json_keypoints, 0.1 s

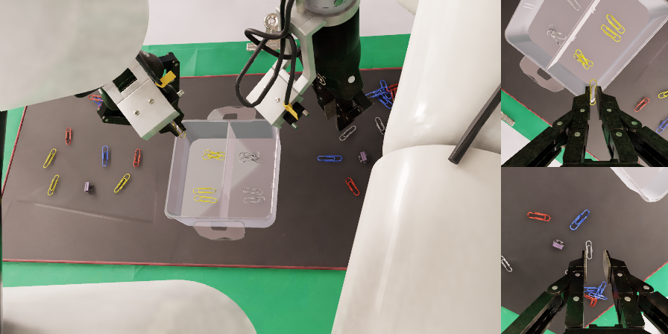R 457 -158 58, 1 3 -100, 75 66 2, 19. L 437 54 85, -1 -20 -98, -59 79 -16, 7. Camera 4 -205 865, 42 18 -89, 5 -98 -17
{"right": {"points": [455.8, -160.8, 178.1, 441.9, -170.5, 57.7, 471.2, -144.6, 58.6]}, "left": {"points": [438.1, 78.0, 202.7, 429.2, 65.0, 83.0, 445.1, 43.5, 87.2]}}

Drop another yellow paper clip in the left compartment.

{"right": {"points": [457.2, -165.4, 170.5, 443.3, -176.7, 50.2, 472.5, -150.0, 50.8]}, "left": {"points": [434.2, 64.7, 200.4, 427.8, 46.1, 81.6, 438.8, 29.8, 85.2]}}
